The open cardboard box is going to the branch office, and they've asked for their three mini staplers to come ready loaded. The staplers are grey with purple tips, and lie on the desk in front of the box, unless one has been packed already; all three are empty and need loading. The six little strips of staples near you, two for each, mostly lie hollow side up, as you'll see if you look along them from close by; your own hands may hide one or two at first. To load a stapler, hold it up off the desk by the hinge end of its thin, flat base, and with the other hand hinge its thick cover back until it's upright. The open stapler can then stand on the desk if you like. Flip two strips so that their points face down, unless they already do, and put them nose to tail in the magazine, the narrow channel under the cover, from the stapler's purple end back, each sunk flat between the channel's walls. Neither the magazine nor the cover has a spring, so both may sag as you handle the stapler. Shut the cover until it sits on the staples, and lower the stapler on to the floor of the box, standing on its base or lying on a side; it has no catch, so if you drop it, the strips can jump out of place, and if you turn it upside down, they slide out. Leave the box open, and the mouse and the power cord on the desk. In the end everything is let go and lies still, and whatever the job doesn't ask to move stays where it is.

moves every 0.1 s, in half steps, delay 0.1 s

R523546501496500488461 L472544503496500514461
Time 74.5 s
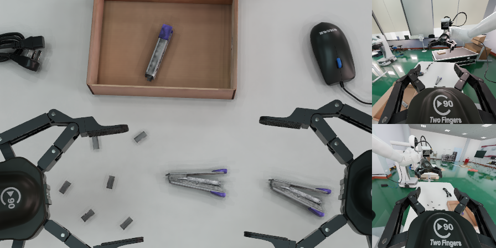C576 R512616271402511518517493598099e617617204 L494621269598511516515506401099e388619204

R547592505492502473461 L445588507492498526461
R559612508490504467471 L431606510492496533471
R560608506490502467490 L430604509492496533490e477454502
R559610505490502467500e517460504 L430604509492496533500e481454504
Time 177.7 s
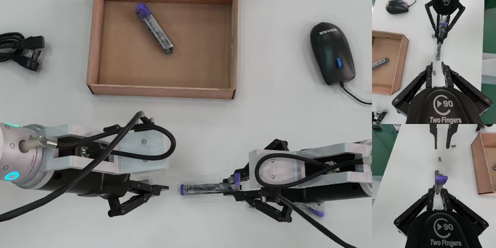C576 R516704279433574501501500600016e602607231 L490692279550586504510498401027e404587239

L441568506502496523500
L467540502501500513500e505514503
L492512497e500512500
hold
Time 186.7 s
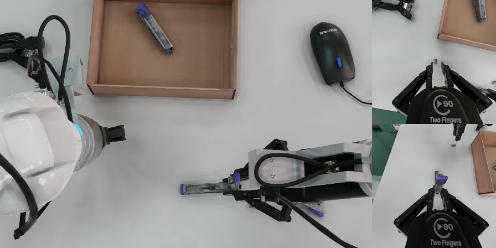C576 R516704279433574501501500600016e602608232 L465702297495597525598501518026e429574251

L493504496
L497504498
L498502499
hold
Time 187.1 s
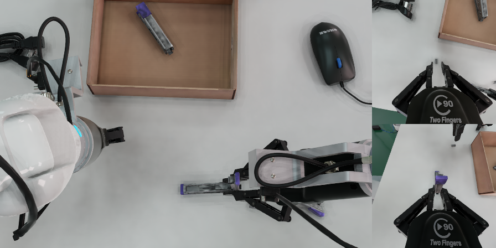C576 R516704279433574501501500600016e602608232 L464702297495597524598501518026e429575251

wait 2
L496526507
L494552513499502497500
L497546505
L498526499
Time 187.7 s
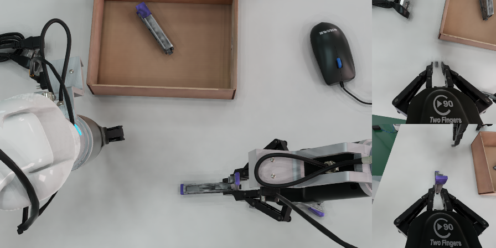C576 R516704279433574501501500600016e602608232 L463708298496597524599500517026e428579251

L501510503e494530498
L502506501e494530498
L495506497499498502481
L497504498499498502481
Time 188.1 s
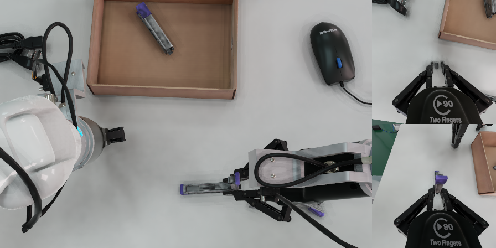C576 R516704279433574501501500600016e602608232 L464710298496597524599500517023e427583251

L500500500500500500488
hold
hold
hold
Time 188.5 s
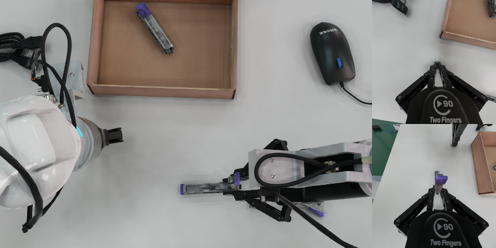C576 R516704279433574501501500600016e602608232 L463711298495597524599500517008e427584251

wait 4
L500484500
L500468500
L528470490498534496500
L556484477494568491500
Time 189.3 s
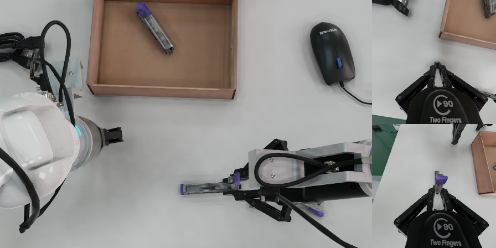C576 R516704279433574501501500600016e602608232 L465707297497597523599500511008e426582250

L566490469494572487500e461520486
L565490471497570486500e466528487
L560498463499572487500
L562498464503572485500
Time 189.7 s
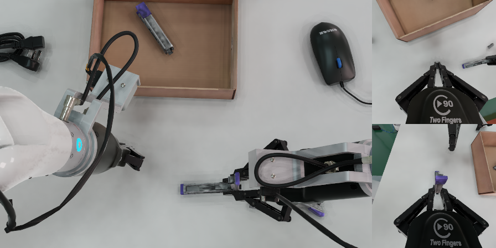C576 R516704279433574501501500600016e602608232 L478704291517597517589493455008e420584248

L565494466508572481500
L565494466510570481500
L564496465513568480500
L565496464516568479500
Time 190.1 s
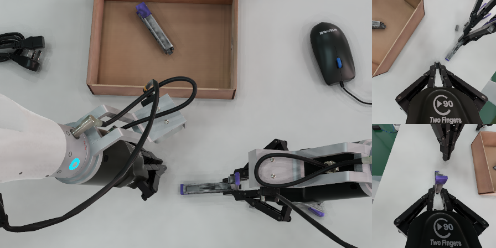C576 R516704279433574501501500600016e602608232 L492703284536593509548490413008e415590245

L565496464520566477500
L565496464521566475500
L549506477510534485500
L537514488
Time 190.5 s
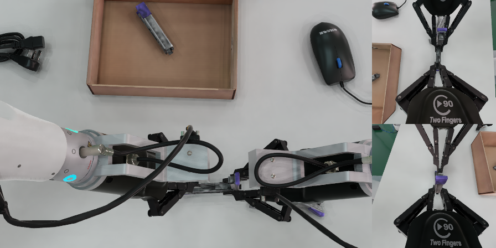C576 R516704279433574501501500600016e602608232 L505701279553585501501501400008e414598243

L525510495
L513508499
L503508499
L500504500
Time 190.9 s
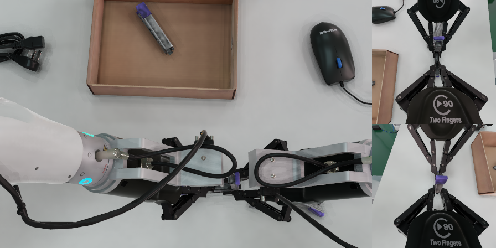C576 R516704279433574501501500600016e602608232 L509703278554584500500500400008e416600244

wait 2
L500506500
L500508500
L501508498
L500506500
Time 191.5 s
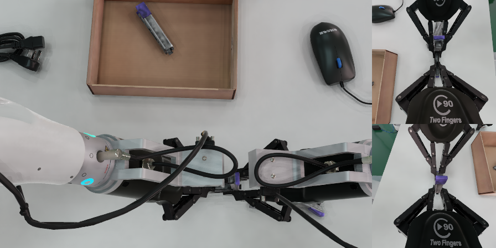C576 R516704279433574501501500600016e602608232 L509704278554584500500500400008e417601244

L500504500
L501504503
L500502500
hold
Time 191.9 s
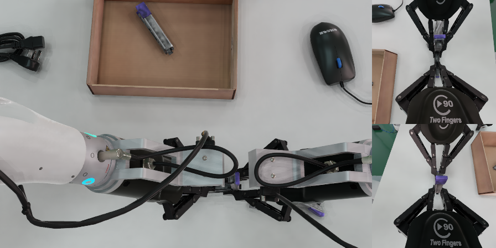C576 R516704279433574501501500600016e602608232 L509704278554584500500500400008e417601244

hold
hold
hold
hold
L500502500500500500507
